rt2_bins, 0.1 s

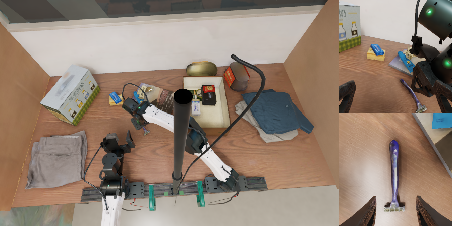R 345 157 66, 24 14 -96, 50 -87 0, 45. L 239 250 173, 99 1 -16, 4 -98 19, 94. Camera -104 18 1007, 47 -2 -88, -6 -100 -2

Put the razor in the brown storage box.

0 128 128 128 128 128 128 133 128 128 128 128 128 128 0
